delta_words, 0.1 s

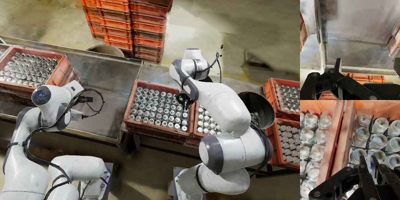R 222 873 439, 2 86 -51, -100 3 2, 14. L -365 804 452, 4 89 46, -100 1 7, 88. Camera 1192, 1 87 49, 100 -1 0

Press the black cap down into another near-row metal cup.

R left 29 down 6 near 47 tipnear 2 cw 6 tipleft 2 close 13
